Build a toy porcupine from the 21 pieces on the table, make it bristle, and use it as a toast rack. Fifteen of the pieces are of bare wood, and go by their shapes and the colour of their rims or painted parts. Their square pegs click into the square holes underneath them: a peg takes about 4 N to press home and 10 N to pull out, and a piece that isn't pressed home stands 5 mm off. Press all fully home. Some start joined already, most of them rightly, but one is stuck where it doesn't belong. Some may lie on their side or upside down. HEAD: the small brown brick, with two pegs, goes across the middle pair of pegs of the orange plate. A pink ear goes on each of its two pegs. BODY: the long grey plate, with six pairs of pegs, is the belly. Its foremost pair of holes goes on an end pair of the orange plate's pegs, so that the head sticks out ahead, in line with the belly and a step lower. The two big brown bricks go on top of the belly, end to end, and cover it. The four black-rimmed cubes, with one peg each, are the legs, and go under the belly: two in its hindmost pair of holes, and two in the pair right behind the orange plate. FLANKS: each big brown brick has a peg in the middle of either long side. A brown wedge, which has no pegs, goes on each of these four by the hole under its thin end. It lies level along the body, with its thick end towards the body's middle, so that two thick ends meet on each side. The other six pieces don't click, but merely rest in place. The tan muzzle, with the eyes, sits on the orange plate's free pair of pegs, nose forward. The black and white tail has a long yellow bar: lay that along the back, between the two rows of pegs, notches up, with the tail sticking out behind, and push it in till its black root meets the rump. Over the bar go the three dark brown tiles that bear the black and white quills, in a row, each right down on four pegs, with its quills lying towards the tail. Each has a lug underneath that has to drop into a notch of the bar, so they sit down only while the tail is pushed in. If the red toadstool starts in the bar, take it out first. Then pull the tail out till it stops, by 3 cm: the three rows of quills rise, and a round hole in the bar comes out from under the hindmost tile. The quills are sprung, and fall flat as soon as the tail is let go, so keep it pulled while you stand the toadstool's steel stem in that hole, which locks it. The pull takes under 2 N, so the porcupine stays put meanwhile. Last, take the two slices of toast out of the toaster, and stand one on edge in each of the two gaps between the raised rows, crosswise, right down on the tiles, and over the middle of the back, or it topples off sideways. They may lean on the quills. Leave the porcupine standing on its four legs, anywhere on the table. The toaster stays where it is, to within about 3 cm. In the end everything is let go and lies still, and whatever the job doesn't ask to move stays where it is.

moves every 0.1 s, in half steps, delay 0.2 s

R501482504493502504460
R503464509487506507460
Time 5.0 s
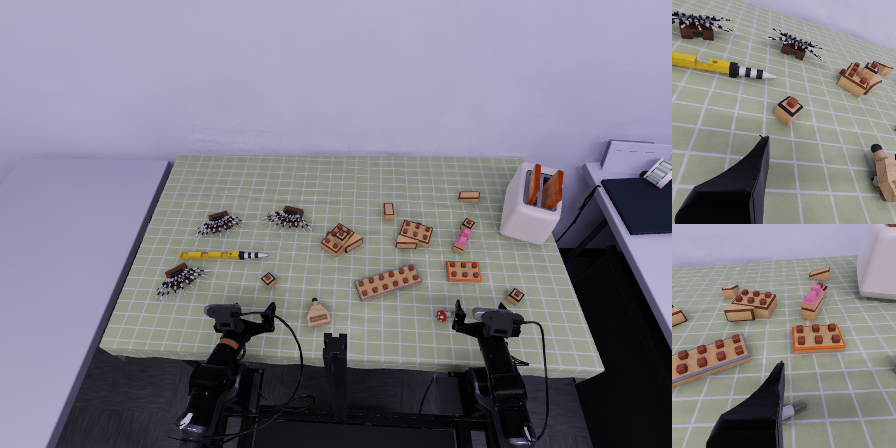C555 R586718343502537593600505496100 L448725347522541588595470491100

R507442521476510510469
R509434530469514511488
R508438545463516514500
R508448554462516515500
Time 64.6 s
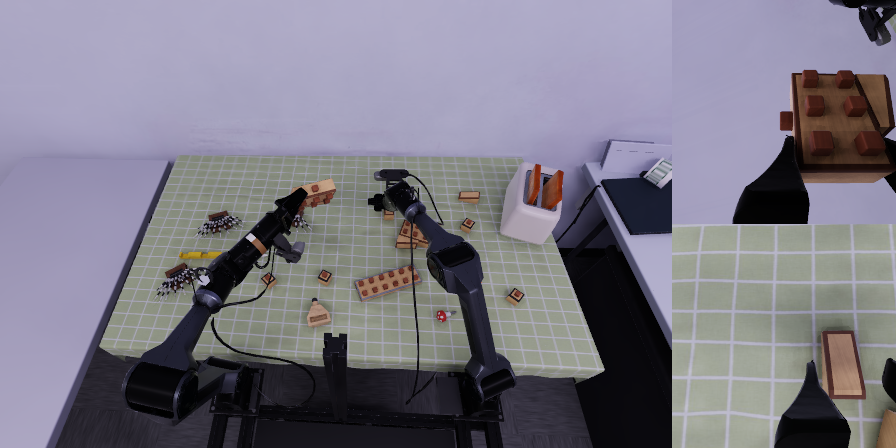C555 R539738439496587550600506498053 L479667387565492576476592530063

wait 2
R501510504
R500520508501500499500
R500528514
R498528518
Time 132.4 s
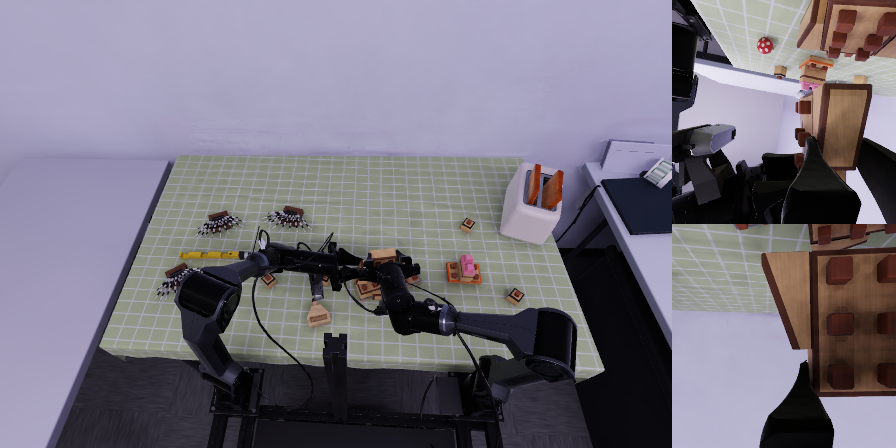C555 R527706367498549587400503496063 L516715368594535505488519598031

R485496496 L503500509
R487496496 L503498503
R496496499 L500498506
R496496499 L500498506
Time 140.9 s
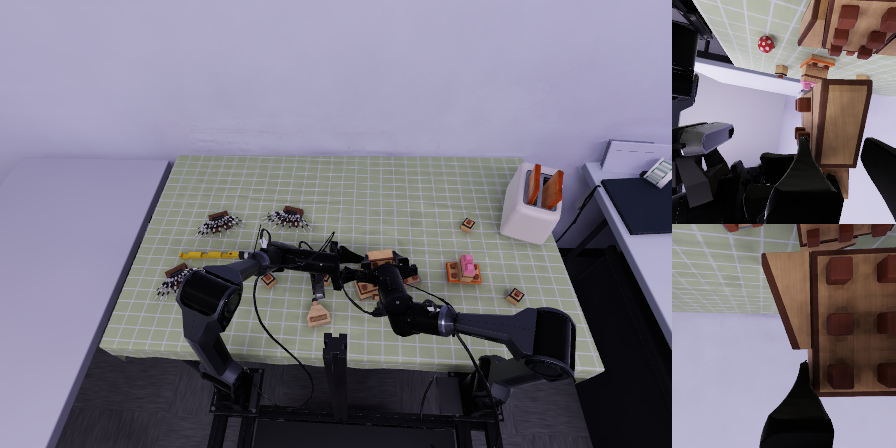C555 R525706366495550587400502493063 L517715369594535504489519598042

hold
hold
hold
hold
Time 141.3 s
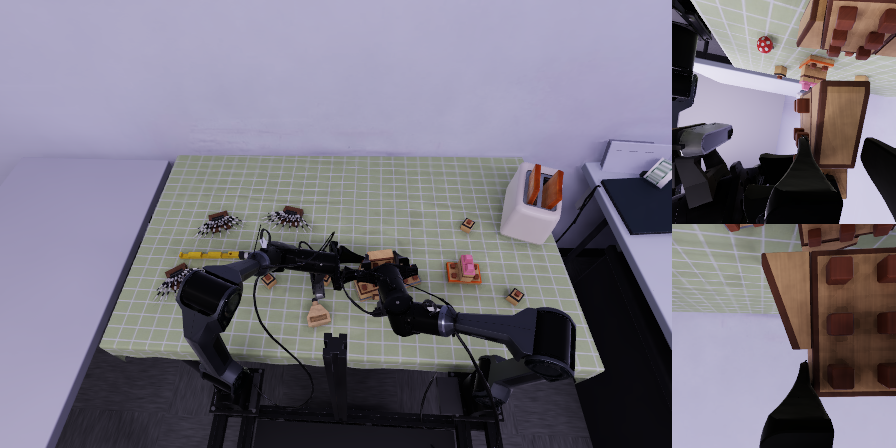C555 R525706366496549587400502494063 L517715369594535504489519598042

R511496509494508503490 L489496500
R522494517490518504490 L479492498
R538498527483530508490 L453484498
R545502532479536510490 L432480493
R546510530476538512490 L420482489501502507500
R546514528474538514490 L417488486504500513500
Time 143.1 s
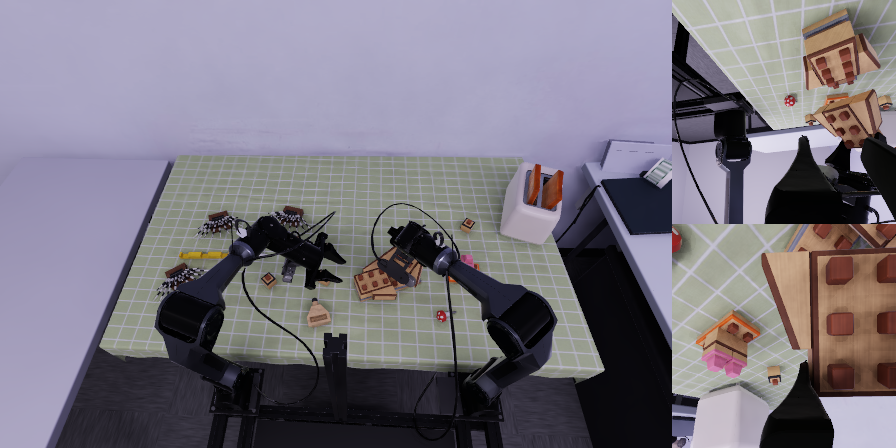C555 R547716378523589539426490566063 L504709363573568491520492598042

R503518520477528536490 L582518524510514510500
R501518521478528538490 L582522527507510507500
R500518523480526539490 L553518521506506506500
R498518524481526541490 L527512513
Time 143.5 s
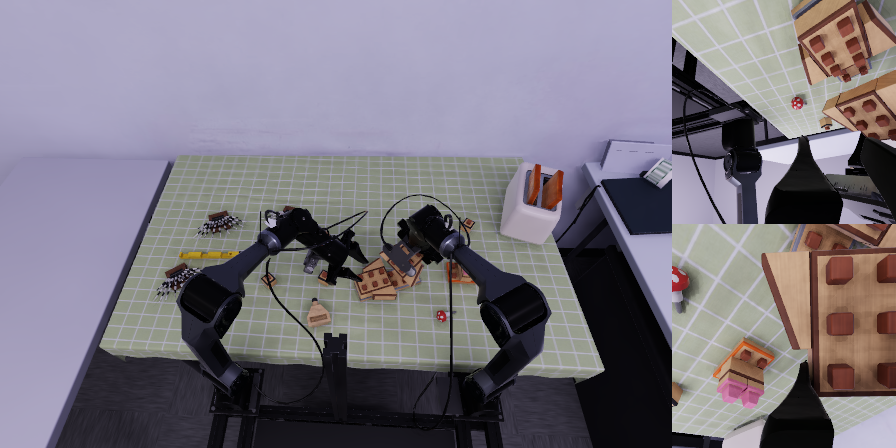C555 R550720381513597522440490579063 L517711364567573486532489594042

R498520524482526542490 L508506509
R498520524482526542490 L504504510
R498528518480524542490 L504504507
R498534513480522542490 L503504506
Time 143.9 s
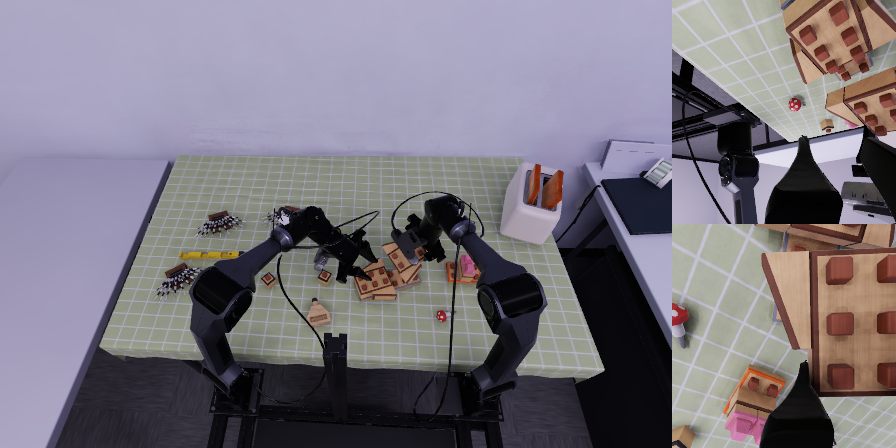C555 R553724384497600509456491589063 L522713365565574485534488593042

R496542499478518535490 L503504503
R492542489480514528490
R489542480481510524490
R489526486488506517490
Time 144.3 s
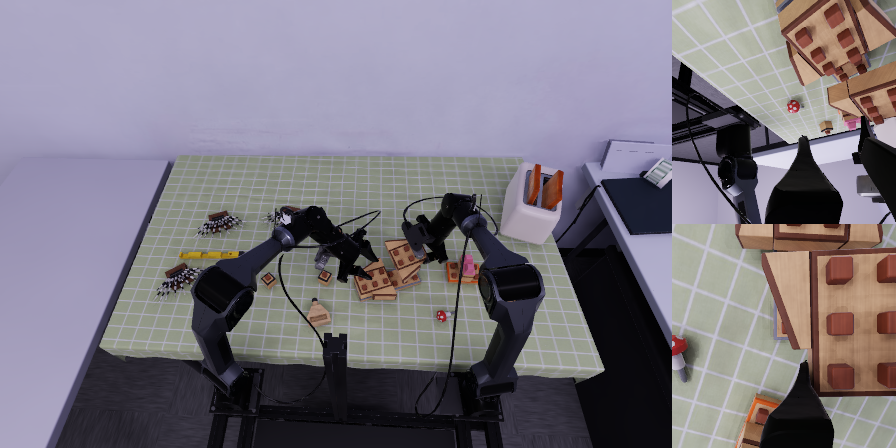C555 R554730385479598498468496595063 L523713366565575486534488593042

R490518487491502511490
R490514490494502508490
R490516487493502507490
R490516487494502506490
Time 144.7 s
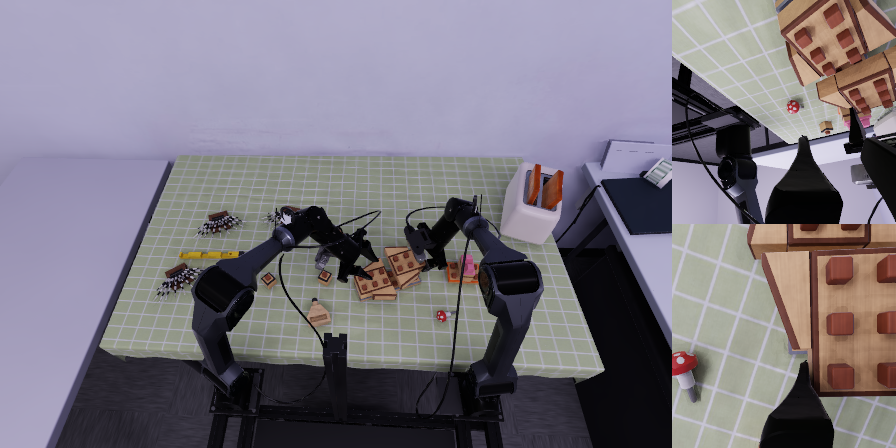C555 R554735382473596490470501596063 L523713366565575486534487593042

R492514489496502507490
R490512490496502507490
R490512493496502507490
R492512494497502506490
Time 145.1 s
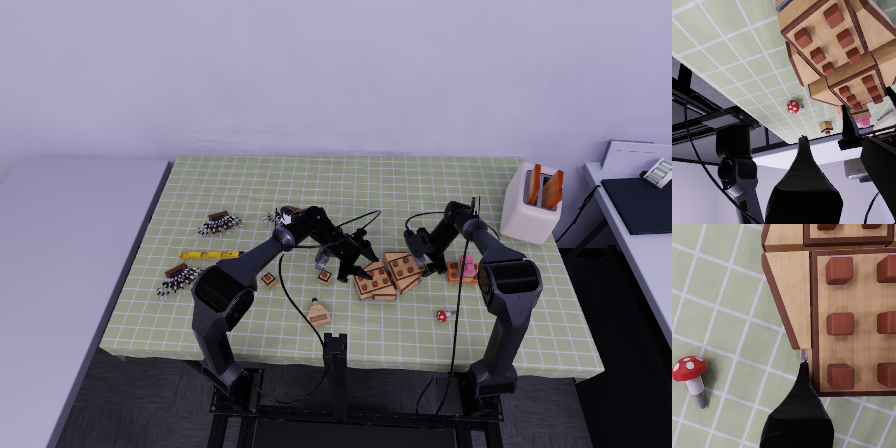C555 R554737380472595486470505595063 L523713366565575486534487593042

R493508498500502506490
R491504503500502506490
R491500506503502506490
R493500507503504506490
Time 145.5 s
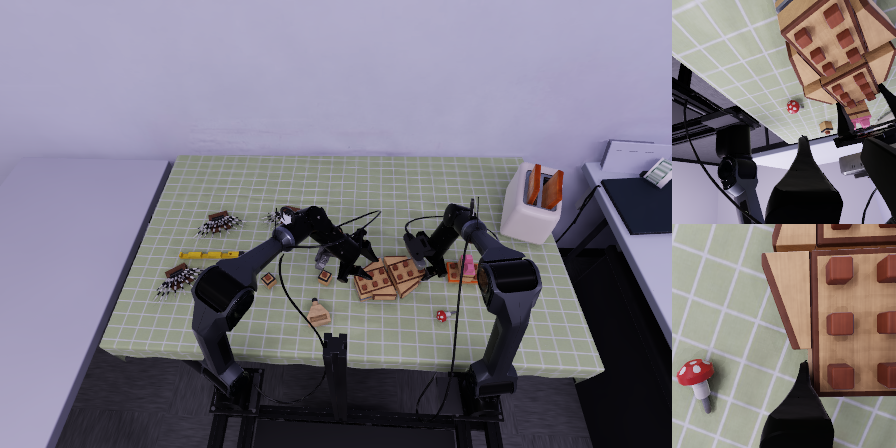C555 R554739378472595483469508595063 L523713366565575486534487593042

R491498508503504506490
R491498508503504506490
R494498508
R497500506
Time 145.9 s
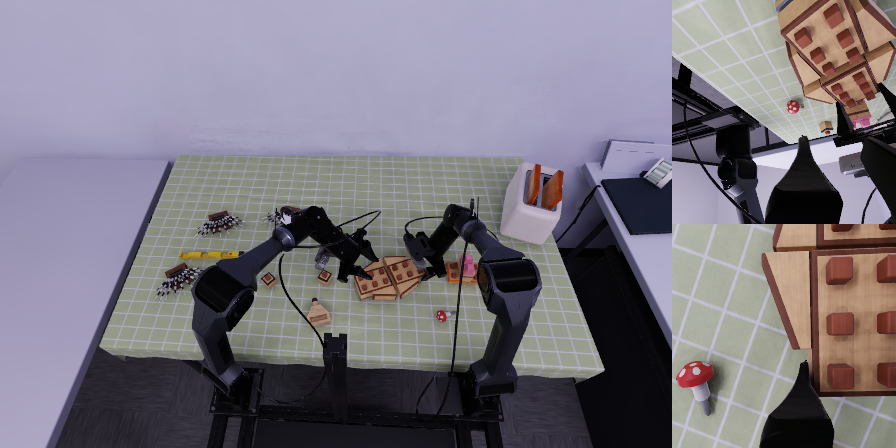C555 R553739378471594483470507595063 L523713366565575486534487593042

hold
hold
hold
hold
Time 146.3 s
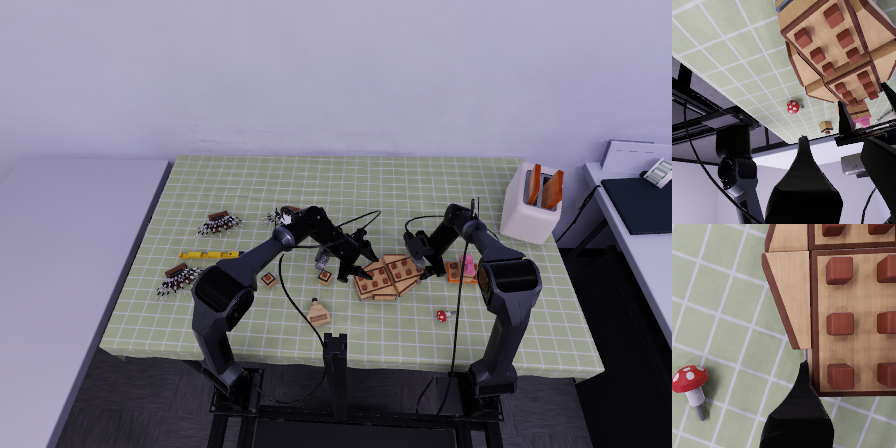C555 R553739379469594485471506595063 L523713366565575486534487593042

R496504499
R493506496
R489506494
R489506494
R490506496
R492506497
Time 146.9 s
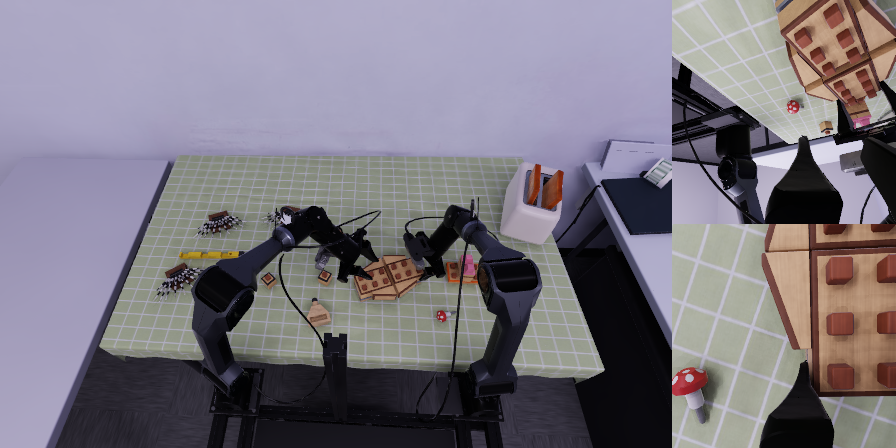C555 R553740378469594485471506596063 L523713366565575486534487593042

R494506497
R496506499
R494506500
R496506501
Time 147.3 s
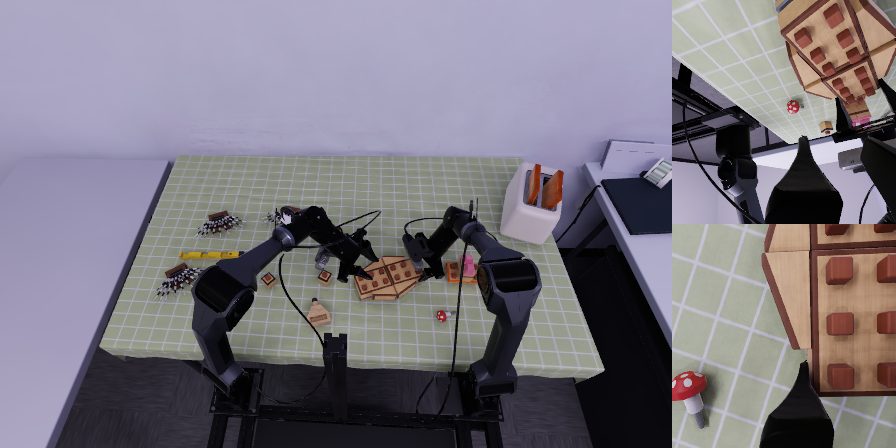C555 R552741378469594485472506596063 L523713366565575486534487593042

R494506503
R496506504
R496506504
R494506506
R494508506
R496508507
R497506506
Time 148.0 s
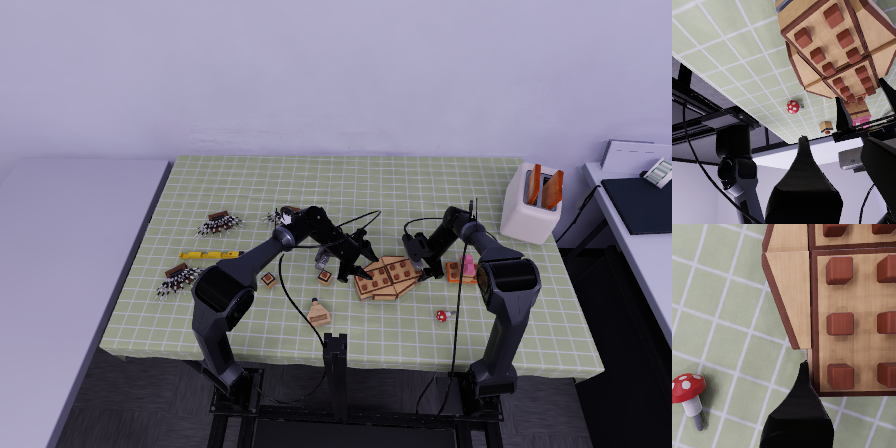C555 R552741378469594485472506596063 L523713366565575486534487593042

R496502507
R498500507
R501500504
R501500504
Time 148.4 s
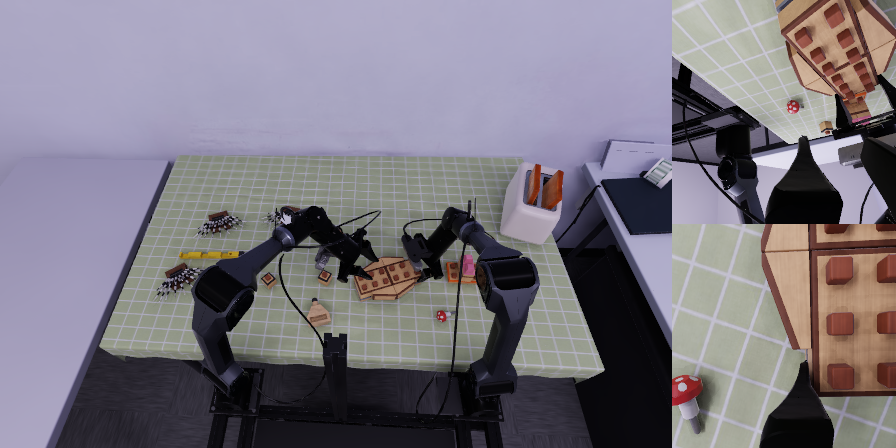C555 R552742378469594484471506596063 L523713366565575486534487593042

R499500504
R497500503
hold
hold
R501500504
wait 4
R500500503500500500515 L514508509503504500460
R501500501500500500515 L529518516504506501460
R506490500500500500512 L544530525507510502472
R509480494 L552540530507512502492
R511460500499506501500 L556544532510512502500
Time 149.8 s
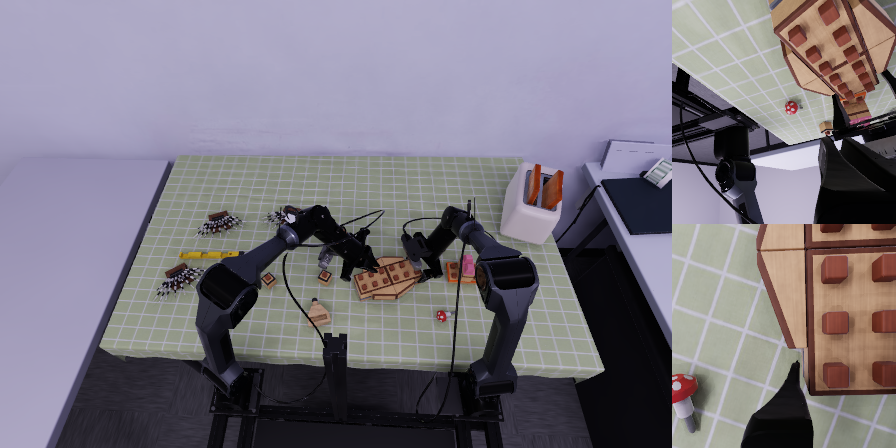C555 R552742379469594486471505596076 L526715367564575486536487592004

R514440503501514501500 L556548532510512502500
R504436504503528506500 L555550530510510502500
R493442504504540510500 L551552529508510500500
R492462500501530510500 L532536519506508500500
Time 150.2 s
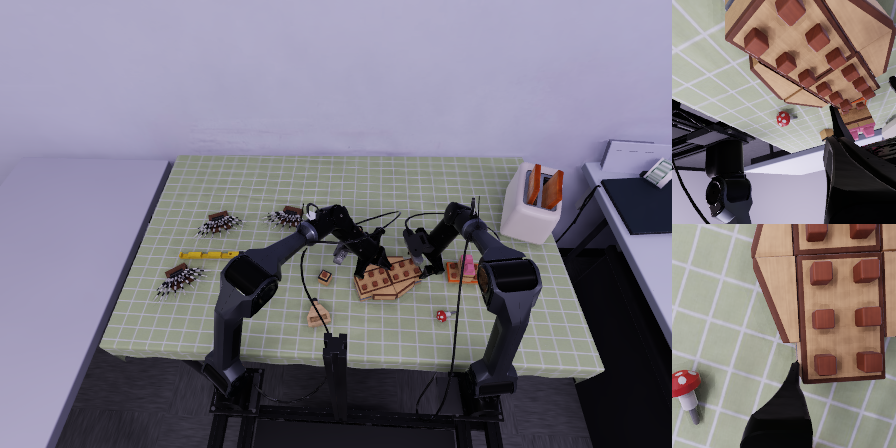C555 R552737381468594489475503597076 L535723372563577485542484589000

R485476493500530511460 L524534516506506500500
R480484486498528513460 L522532514506506500500
R479486484498530513460 L522534514506506500500
R483488488498522510460 L517526509506504500500
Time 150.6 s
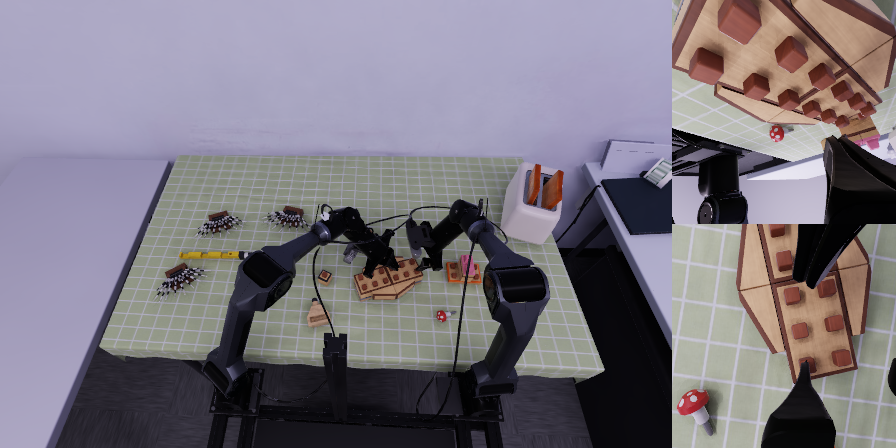C555 R551730382463593496491500600052 L541730376562577484545482587000

R480492486497526514470 L508514506
R478496483496532515489 L503502503
R478496483496530515500
R483502486496526513500
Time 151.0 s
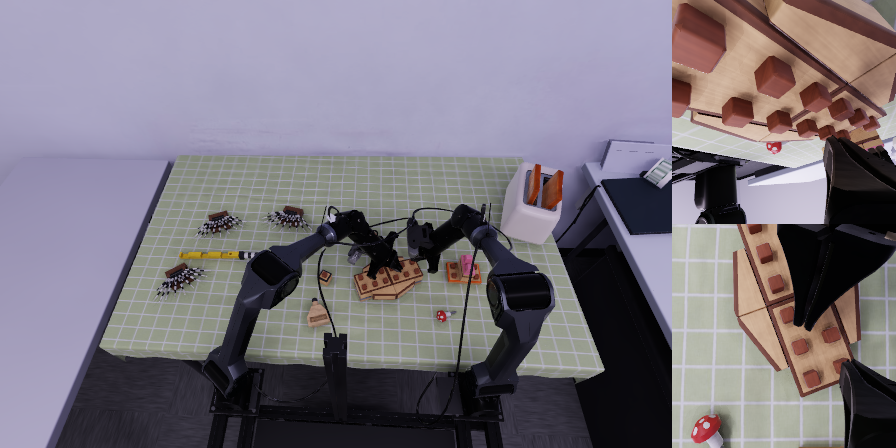C555 R549729381458591502505500600000 L544734377561578485547480586000

R486506486496522510500
R487510484496520510500
R487512484494520508500
R489510486494520508500
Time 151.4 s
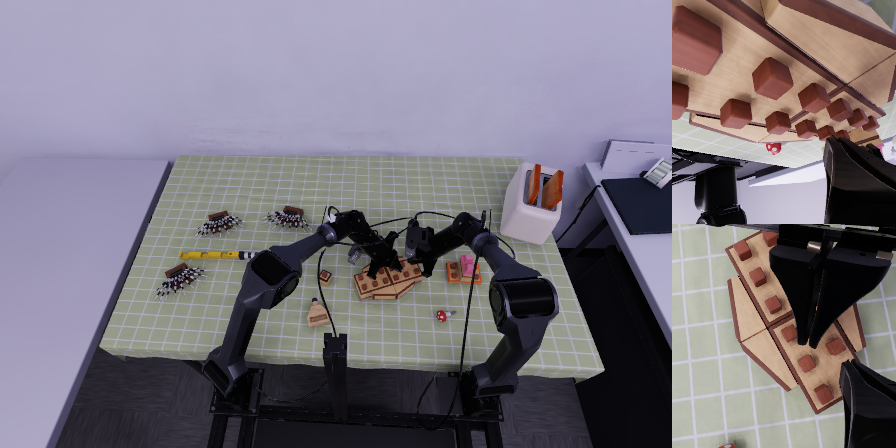C555 R547730380454588507519502598000 L544734377561578485547480586000

R492506489496514507500
R493502490497508506500
R494498491499504504500
R496498490
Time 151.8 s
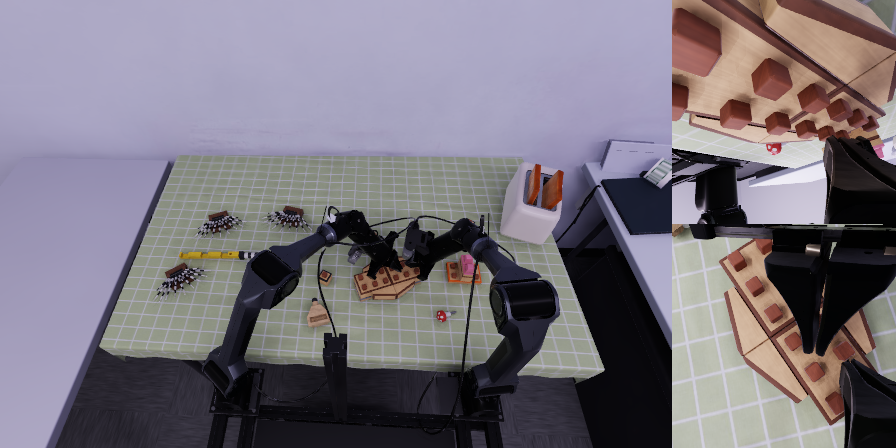C555 R546731379452587509527505596000 L544734377561578485547480586000

R496498490
R496498490
R496498493
R499498496
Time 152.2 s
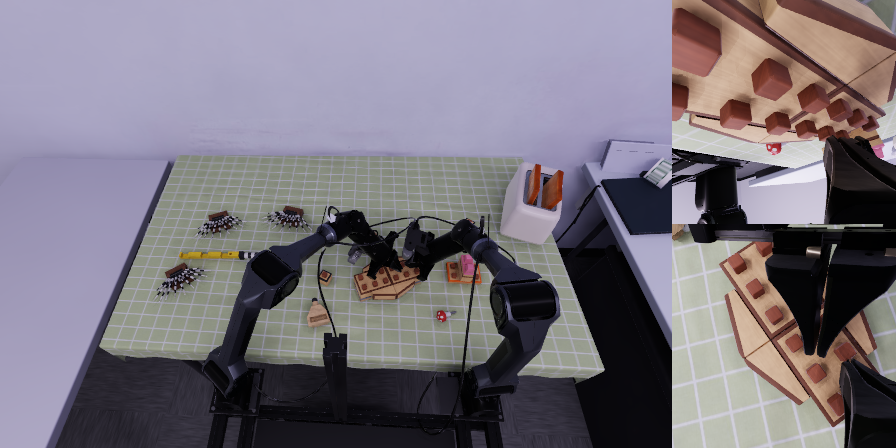C555 R546731379451587510528505596000 L544734377561578485547480586000

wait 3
R501510501499498499500 L501508501
R501518501 L500518503499498499500
R500522503 L500522503
R501526501 L497528500
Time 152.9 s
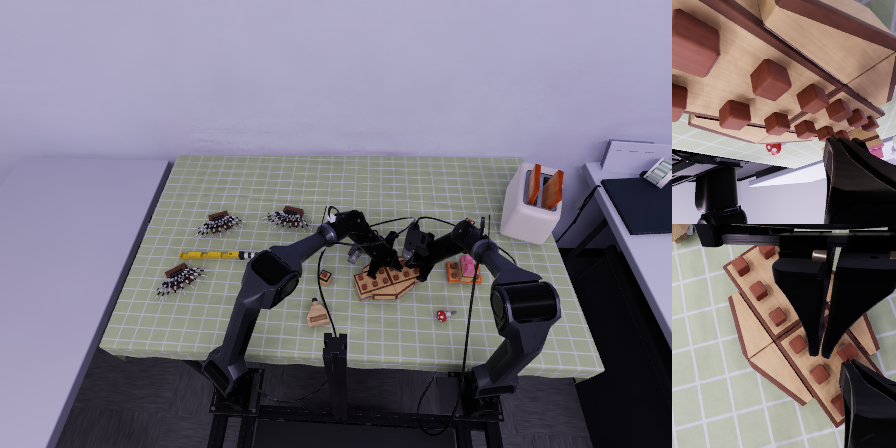C555 R545731378451587510528505596000 L544734377561578485547479586000

R503536494496498496500 L492544494494500503500
R507544487492496494500 L486558491491500508500
R507546482489496494500 L483562488491500511500
R509546480489494494500 L482562490490500513500
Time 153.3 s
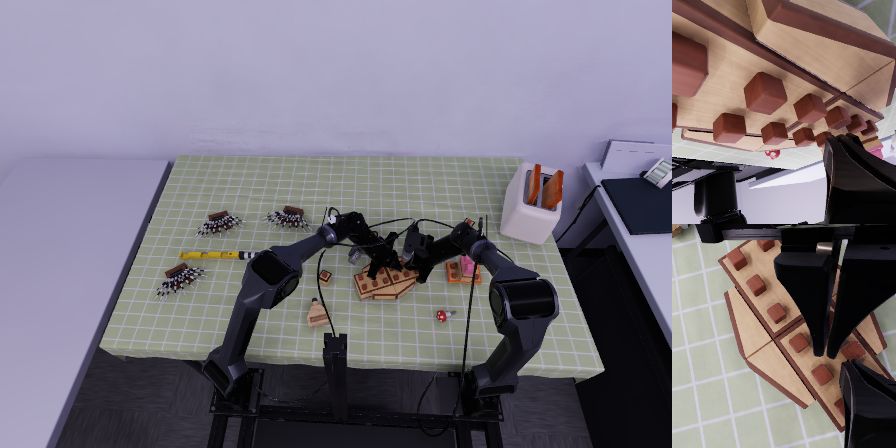C555 R545735378451587509529506596000 L544737377562577486548477585000

R512548478489494494500 L478568488488500514500
R513558470486494491500 L472578488488500517500
R516568465482494490500 L469588485487500518500
R519576459479494490500 L463598483484500521500
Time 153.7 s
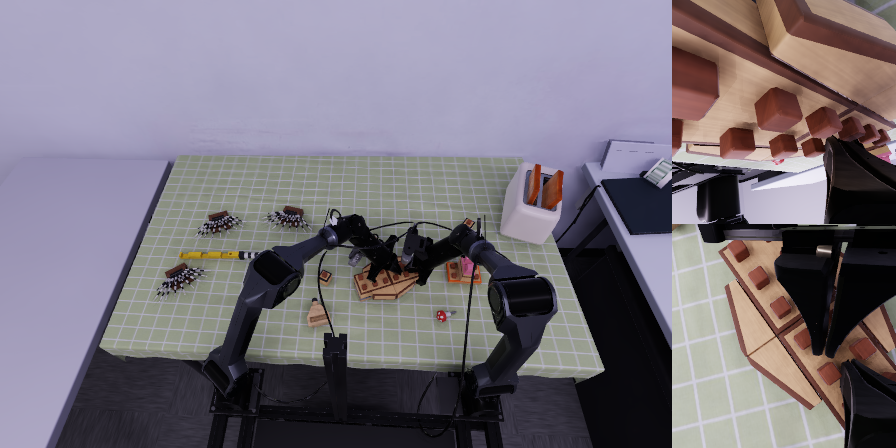C555 R545736377452587507528507596000 L544739377561578485548478585000

R519582456478494488500 L461610480484502524500
R522590451476492487500 L458622477481502527500
R520582452476494487500 L458618477483502525500
R520578452478494488500 L459614478483502525500
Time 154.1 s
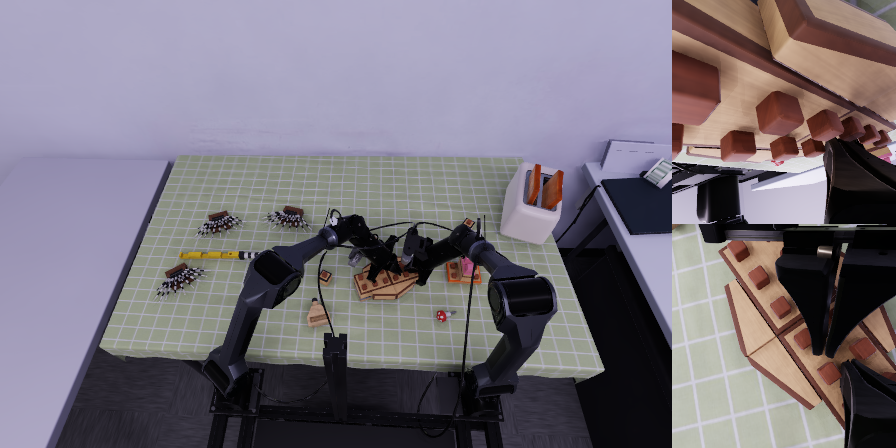C555 R545737377451587507528507596000 L544739377561578485548479585000

R522572454478494488500 L458608480484502524500
R522574454478492488500 L456608478484502524500
R516550468485496493500 L468580484487500518500
R510528482490498496500 L477552491491500511500
R506512492496498499500 L485532496493498507500
R501504499499498499500 L490512498494498503500
R500490503501500501500 L496494501496496499500
R498474513506500503500 L500476503499496496500
R500462511 L499466501
R500454508 L496458501
